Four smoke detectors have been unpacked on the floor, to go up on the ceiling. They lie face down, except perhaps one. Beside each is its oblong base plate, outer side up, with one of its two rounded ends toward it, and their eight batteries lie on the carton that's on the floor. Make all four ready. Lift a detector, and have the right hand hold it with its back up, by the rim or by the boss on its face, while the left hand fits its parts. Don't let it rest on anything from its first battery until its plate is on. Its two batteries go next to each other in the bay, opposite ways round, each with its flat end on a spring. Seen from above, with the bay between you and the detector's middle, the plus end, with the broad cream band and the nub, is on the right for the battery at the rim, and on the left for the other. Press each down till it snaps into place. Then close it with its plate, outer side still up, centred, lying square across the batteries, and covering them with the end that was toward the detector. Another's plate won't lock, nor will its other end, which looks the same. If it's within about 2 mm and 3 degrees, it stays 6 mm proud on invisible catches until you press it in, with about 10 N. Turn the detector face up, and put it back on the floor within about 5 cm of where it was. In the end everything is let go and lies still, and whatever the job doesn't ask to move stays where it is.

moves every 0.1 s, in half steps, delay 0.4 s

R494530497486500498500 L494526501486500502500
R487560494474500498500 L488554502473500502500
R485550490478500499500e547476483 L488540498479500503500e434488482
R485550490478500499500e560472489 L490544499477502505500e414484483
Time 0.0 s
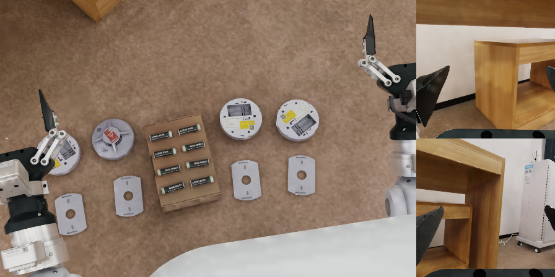C573 R572674356490462592599493508098e586690199 L428678323477485596597503524099e468683164

R477564491472496496500 L495562503471504504500
R481552491478498499500 L494548501477502503500
R485548490478498499500 L490546501477502503500e431490500
R483562489472500498500e535484497 L488558502471504504500e419488504
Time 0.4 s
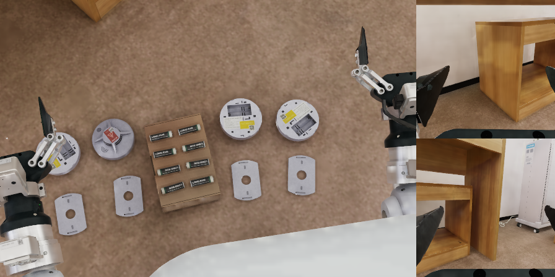C573 R571684356491476597600493507098e590687196 L425687323476500597597508524099e461682163

R485550492478500499500e538484504 L495546503477504503500
R479548491478496497500 L493546503480504501500
R483562491472498498500 L490560502473506502500
R487548492478500499500 L488548502477504503500
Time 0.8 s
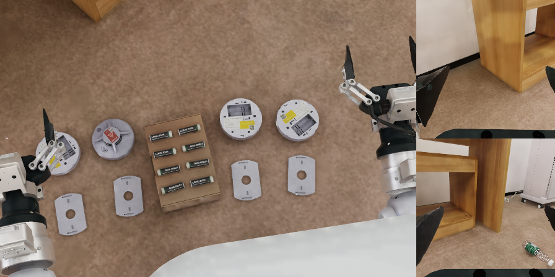C573 R568696354490495599599493509098e595684194 L423699323478519596597514520099e449680162

R485546494480500499500 L488546502477504503500
R483558493474500498500 L488560500471506502500
R484546496478500499500e512502516 L488548502479506503500
R484542496480500499500e511504520 L488548502479506503500e453500527
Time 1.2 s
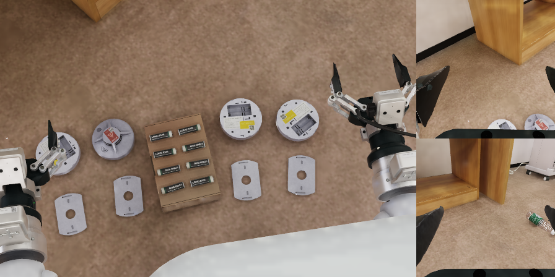C573 R565709352490514598599493511098e599683194 L422710324481535591597518513099e441680165

R483556493474498498500 L488564500471508502500e444500536
R484546496480498499500 L490548502478506501500
R486546498480500499500 L490552502478506501500
R485564494472500498500 L490564501472510500500
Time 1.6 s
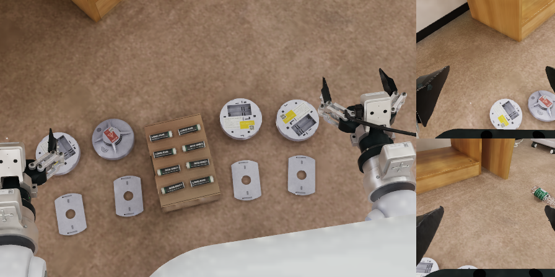C573 R563719351491529595599494512098e600683196 L420719324483548586597521507099e435681169

R486548498478500499500 L488550502478508501500e443492540
R488546498480500499500 L488550502478506501500e400460550
R485562494474500498500e505514545 L490566499472510500500
R486550498478500499500e514510544 L484554500477510503500
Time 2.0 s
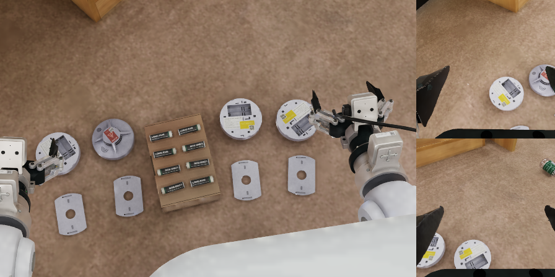C573 R560730349490545589599495513098e600685200 L418731324487563576597522498099e427682175

R486548500478498497500 L484556498477510503500e412438574
R486562496472500496500 L488568496472510500500e411432594
R486550498478500499500 L478552499478508501500
R488548500480498499500 L484556498478510499500
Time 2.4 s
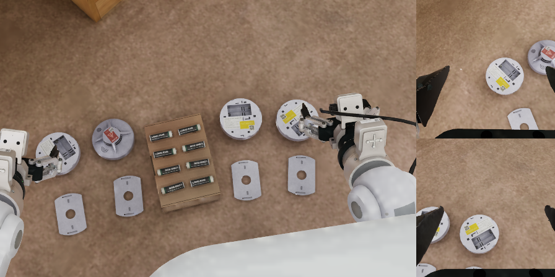C573 R557744347491563577599497514098e599689207 L416744325492577563597520487099e405673189

R492562497474498496500 L490568497472512498500e457452597
R496550501479496495500e560476598 L482552497478508501500e465454586
R497550506479496495500e544476600 L482554497478508501500
R497556504477498494500 L492560497474510496500
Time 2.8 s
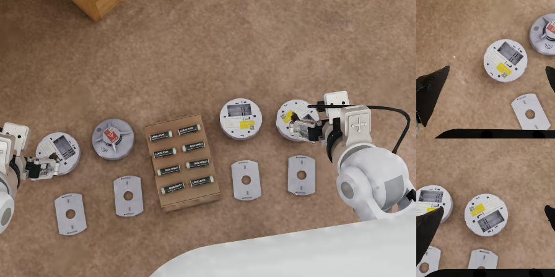C573 R554755345492576565599499514098e601690218 L414755325497587549596516477099e391662205

R501550506481498493500 L488554500478510499500
R499540506486498496500 L488544498484506500500
R503534505488500496500e506486552 L496538497488504498500
R504530503490500499500e507486546 L496530499490504499500
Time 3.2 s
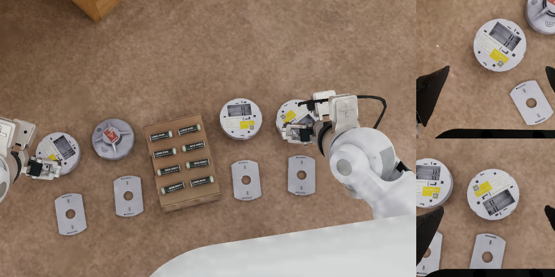C573 R552767343492586550599501515098e612686236 L413767324503594533594509467099e385655221

R505522507494498497500 L496526499492504499500
R505518505494500497500 L496520501
R500516502e507486531 L498518500496502499500e502490531
R498514502496500499500e513480538 L502516502494502499500e501484535
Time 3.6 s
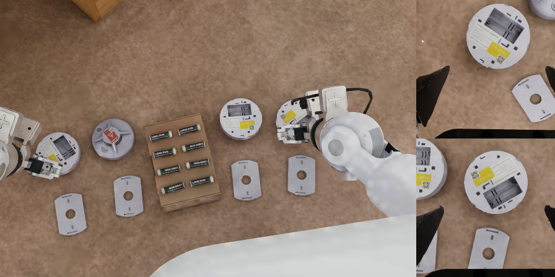C573 R551776343493592540599501515098e614684248 L413775324506597523592503462099e386654233

R508514503496498497500 L500514502
R505512505496500499500 L500516500496502499500
R502510502e508484529 L500512498
R500504502e510484528 L500504502e499490518
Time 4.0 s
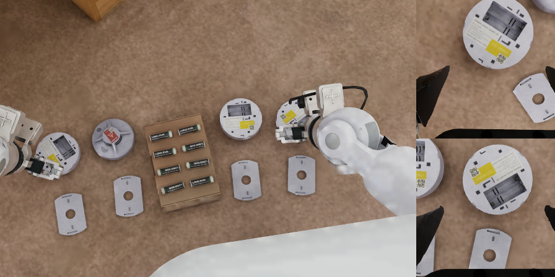C573 R551779343494593536599501515098e614682253 L412779324507598519592501460099e386653238

R507500505 Le498488514
R504500503
hold
hold
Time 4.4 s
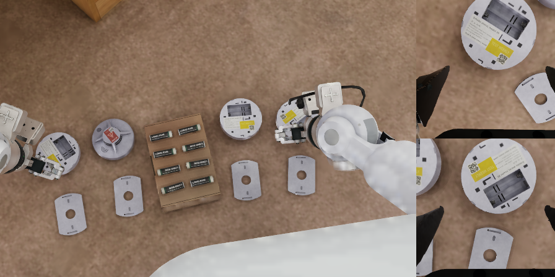C573 R551782343493594534599502515098e615680258 L412781324507598516591500460099e387653241

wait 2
L500518500
L502536502
R502530502e500490526 L504546499
R504560503500498498500e491492535 L505544497e516512527
R510548499 L500528498e510500526
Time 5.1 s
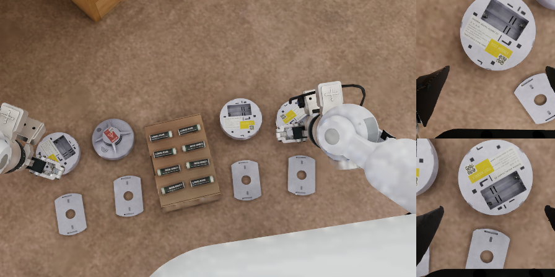C573 R552782343494594534599501515098e616679259 L412781324507598516591500459099e387652242

R504538503 L498528502
R497538508 L501536508
R498528516e485496532 L510530516
R494514527e486490540 L511516522
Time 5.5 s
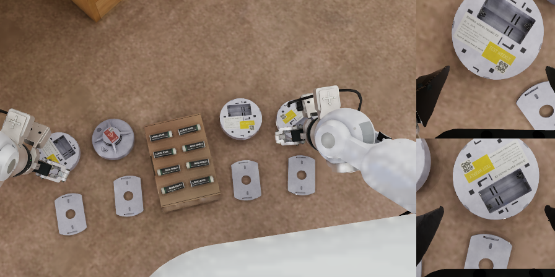C573 R552788344494594534599500516098e615678263 L413790325508598516591500459099e390655246

R494500542 L511502532
R495498536 L511500532e517496537
R495500521 L507500521e511490534
R496500512e496488524 L501500510
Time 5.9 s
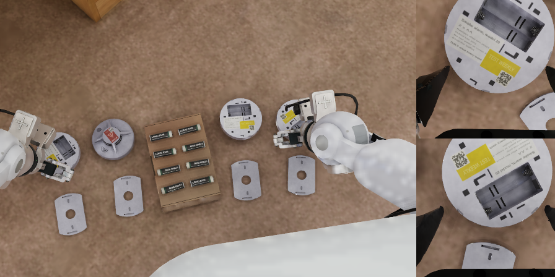C573 R552795346495594534599500516098e612679267 L414795327507598516591500459099e393658251

R497500504498500500460e503484523 L498502502498500502460
R501498504500498500460 L503500505500500500460
R504498503500500500460 L504500503500500500460
R502500500500500500460 L502500500500500500460e501494508
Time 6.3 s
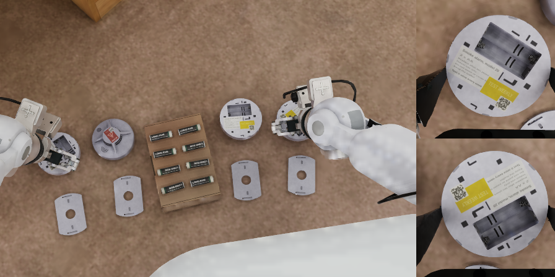C573 R551795352495594534599500516098e610678272 L416795332507598516591500459099e396657256

R500452500500500500460 L502452500500500500460e476464496
R500404502 L504404501
R493424507 L505426507
R491468509e513484508 L512476504
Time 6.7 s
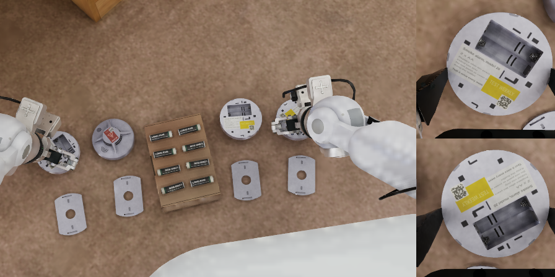C573 R551795352494594533599500516096e611676274 L416795332507598516592500460096e396656256

R496496497e505490509 L511502496
hold
hold
R496498501
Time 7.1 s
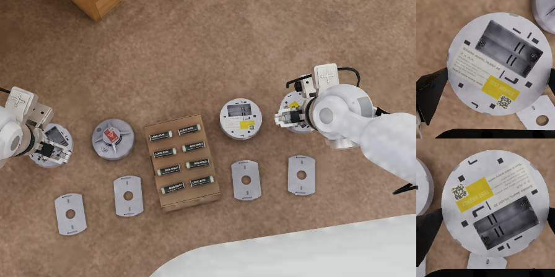C573 R551783352495594533599500516096e615672274 L415783333506598517592501460096e391649254

hold
hold
hold
hold
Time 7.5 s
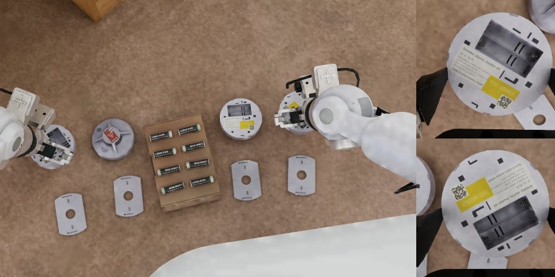C573 R551783352495594533599500516096e616671275 L416783332507598516591500460096e391649254

hold
R497500479500484500490 L504486501500498498490
R496500461500468500490 L510474499500494498490
R504502448500464498490 L512468500502494498490
R505502450500464498490e533456511 L514468498503494496490e486472498
R501502450498464500490e530454517 L515468496503494496490e486466500
R505500454500462498490 L511468496502494498490
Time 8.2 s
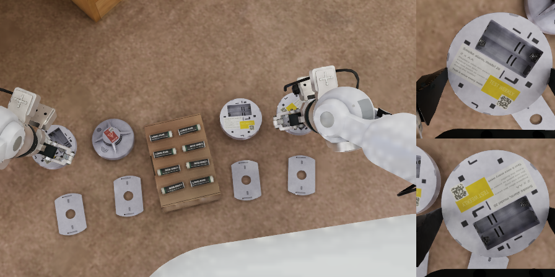C573 R550783350491594533597501524096e617670275 L417782332507598516592500461096e390649254

R505500454500464498490 L519476493501494496490
R501502450498464500490 L525480494501494496490
R501500450498464500490e516464515 L529482494503494496490e495480505
R503500452500464498490e514464516 L532484491503494496490e495476507
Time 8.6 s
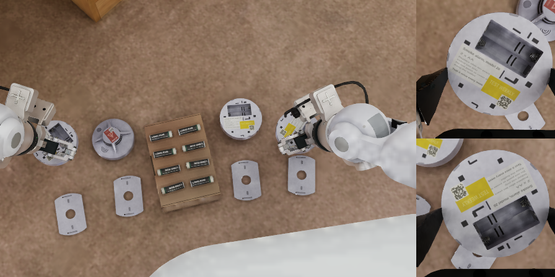C573 R549783341484594530589501546096e623663276 L419776332508598518594499465096e388644253

R503500454500464498490 L530486488500496498490
R501502452498464500490 L532486491501494496490
R501502452500464500490 L531486493503494496490
R501500454500464500490 L531486493503494496490e497486506
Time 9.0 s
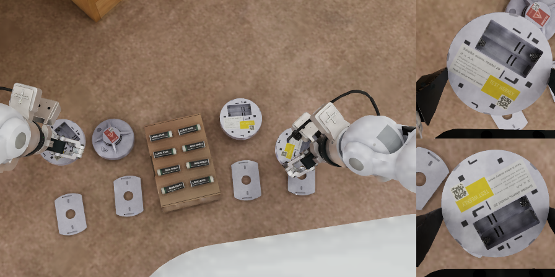C573 R549783330476594524571500570096e627656277 L425772331510598520595497470096e386642252

R501500450498464500490 L536488491501494496490e500482512
R501500454500466498490 L533488493500494498490
R501502452500466498490 L540488492503496496490
R497500449498464500490 L538488491503496494490
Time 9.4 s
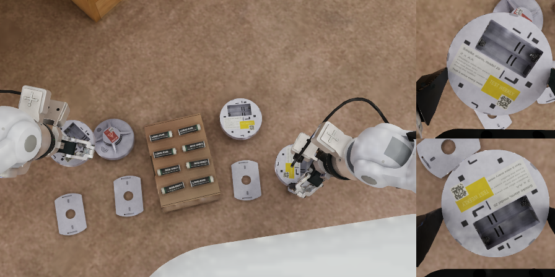C573 R548783320470594517549500587096e629652279 L431769330511597521597495474096e386640252

R501500452498464500490 L536490491501494494490
R501500454500464500490 L531490493501492496490e502492510
R501508454500464500490 L535488493503494496490e502490512
R499514453500464500490 L538488491503496496490
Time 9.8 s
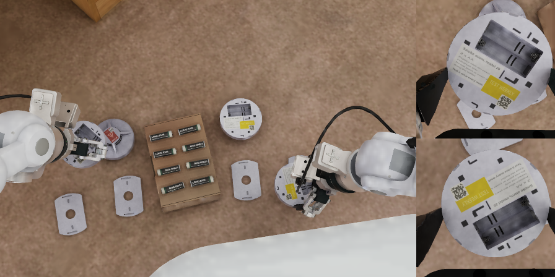C573 R547783310467594508525500597096e629649280 L438767328512597523597493478096e386638254

R499528464498464500490 L538490489501494496490
R502538472498466500490 L538490491501494496490
R506542489500476498490 L539488494503496496490
R505544495500484498490 L537488493503494496490
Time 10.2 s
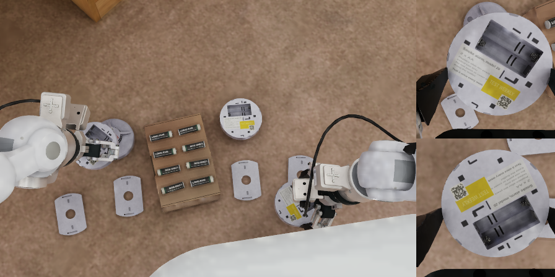C573 R547784300466594499497500600096e629647282 L444765327513596525598491484096e386638255

R504534499500492498490 L540490492501494494490
R505524495 L540490492501496494490
R505512497498500500514 L537488493501494496490
R505506497 L540488492501494496490
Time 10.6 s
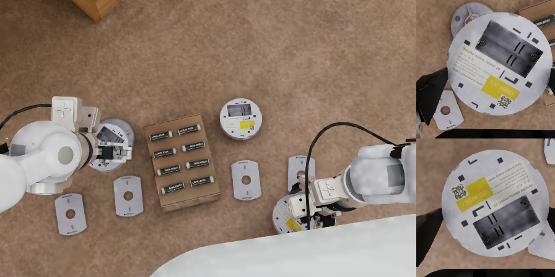C573 R546791295466594492476500597096e624650286 L450763326513596526599489488096e387639255

R506504499 L540488492503496494490
R505502497 L538490491501494494490
R520486501 L538488491501494496490
R536468505 L539486496503494496490
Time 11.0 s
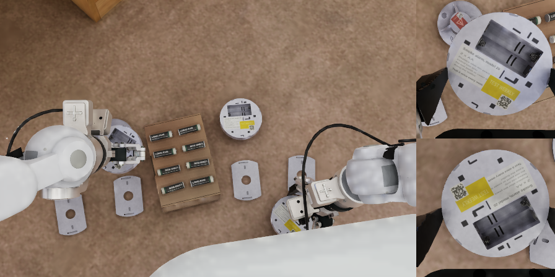C573 R546794295467594490474501597096e622652287 L457761324515595528599487493096e388640256

R531450511 L540488492501494494490
R515440508 L538490491501496494490
R499430506504504513500 L533488493501496496490
R493424505508508526500 L533490493501494496490
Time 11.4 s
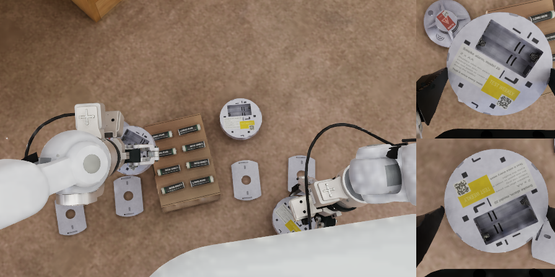C573 R549793295467594490474501597097e623651286 L464758323516594529599484497096e389642257

R502442502507510521500 L527492496
R491446505507510521500 L525492494501498496490
R473438504506510527500 L527490494503496496490
R482450501505508521500 L525492494
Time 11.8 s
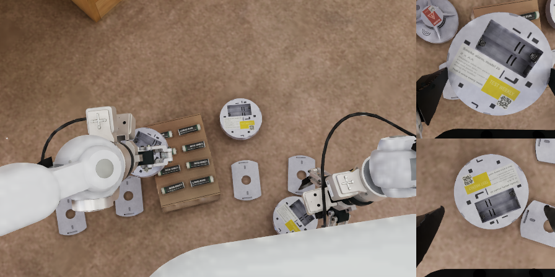C573 R551780296461592492476498597097e631642282 L470757322517594531598481501096e390644258

R475454506505510521500e521490465 L527492492501496496490
R458446508506510525500e517496468 L527490496501494496490
R465458505505508521500 L527490494
R463460505505508523500 L525490494501498496490e505516495
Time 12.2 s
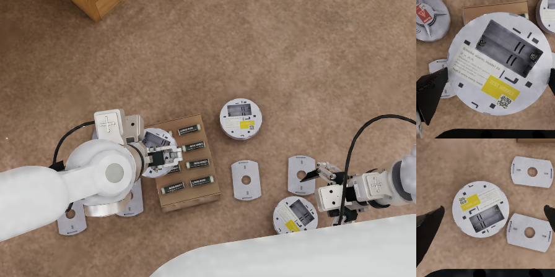C573 R548769298446584500484489598097e638636274 L475755321518593532598480504096e391645259

R454454511506512527500 L525490494501494496490e507520495
R463464507505510521500 L525492494
R461466504505508521500 L527490494501498496490
R450458509506510525500 L527490492501496496490
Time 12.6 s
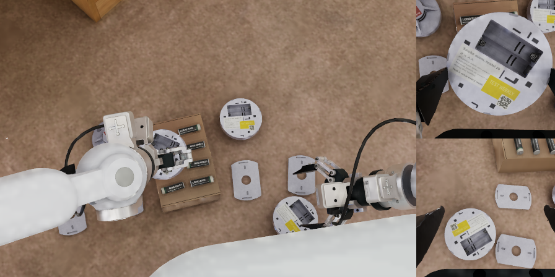C573 R540759300433574507492483598097e641635270 L479754320519593533597478507096e392647260

R457466506505508521500 L525492494
R450472507505506523500 L526492492501498496490
R441470515506508527500 L526490492
R454482513505508521500 L524490491
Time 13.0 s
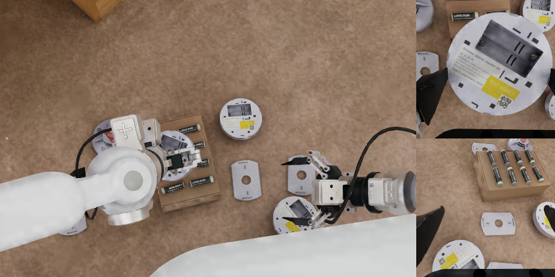C573 R533752302423562515501478598097e641635268 L483752319519592534597476509096e394649260

R452492513505508521500 L526488492500498498490
R447496516505508523500 L521490493
R448500512505508521500e474558500 L526490492501498496490
R473504506502504510500e487538490 L515494496
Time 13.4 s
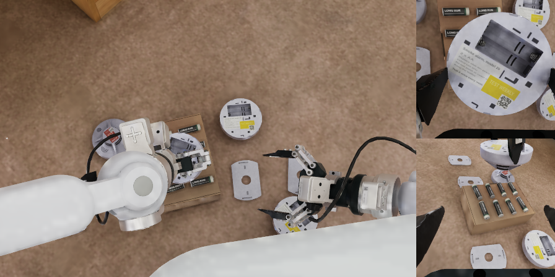C573 R521744305414545523513475596097e639641270 L488751317520592534596475511096e395651261

R479508505501504508500 L513496496
R478506513502504510500 L513494496
R474506508502504510500 L513494496
R481506507503504509500 L511494496e503512494
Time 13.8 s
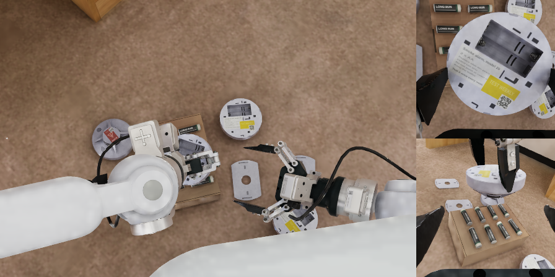C573 R511742308410531530522474594097e634650272 L492749316520591535596474513096e397652262

R483506504501502506500 L510496498500498498490e503512494
R485506504501502506500 L510496498
R487502506501502506500e490524488 L509496497
R487504504501502506500e490524484 L509496497
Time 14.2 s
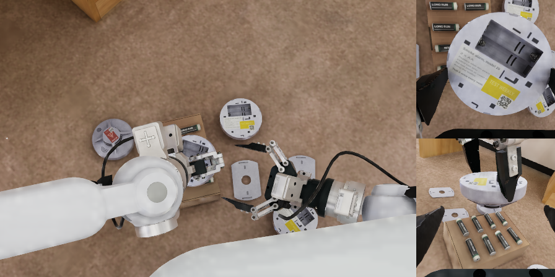C573 R507743310409524533527474593097e631656271 L494749316520591535596474513096e398653263

R489504506501504506500 L509496497
R493506503 L506496499
L504498499
L504498499
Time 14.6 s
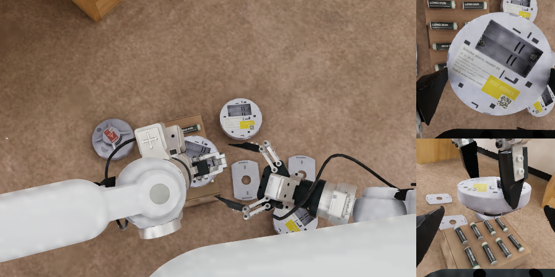C573 R503743311408519534529474592097e628660271 L495748315521591535595473514096e398654262

L504498499
hold
hold
hold
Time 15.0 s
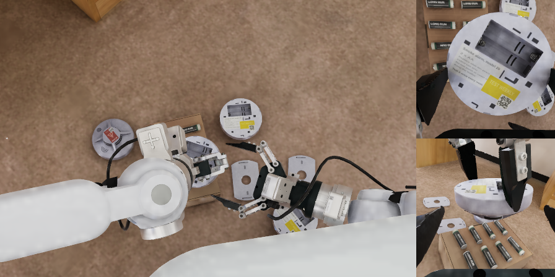C573 R502744312408517535531475592097e627662270 L495748315521591535595473514096e398655263

hold
R485502506
R468504511502500500500
R461504514
R467502515
R476502515
R487500508e493512491
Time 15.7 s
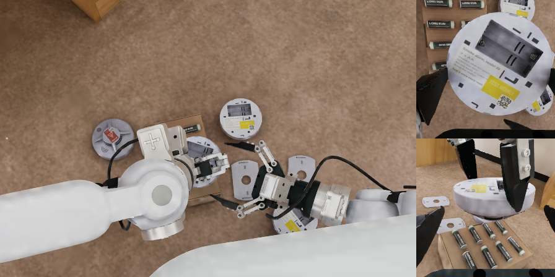C573 R501744312408517536531475592097e626663270 L496748315521591535595473514096e399655263

R489502506e496512489
R489504506
R485504504
R487502506
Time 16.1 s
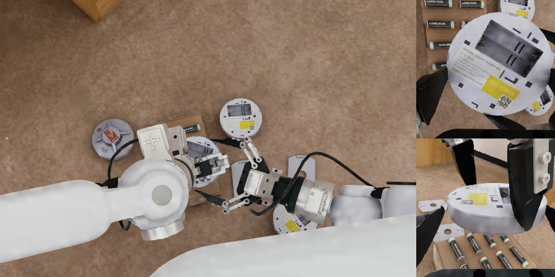C573 R495745314408517535531474592097e622667272 L496748315521591535595473514096e399655263

R485502506
R487502506
R493500503500498500460e497508491
R498498502500498500460e501506490
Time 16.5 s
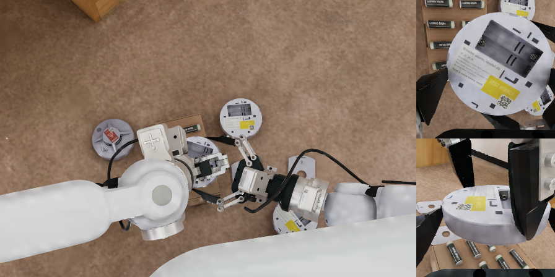C573 R492745315408517536531474592097e621669271 L496748315521591535595473514096e399655263

R500500500500500500460
R500500500500500500460
R498500500500500500460
hold
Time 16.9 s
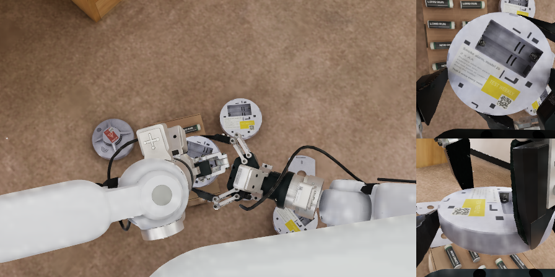C573 R491746316408517535530474592097e620670271 L496748315521591535595473514096e399655263

hold
hold
hold
L500500500500500500514
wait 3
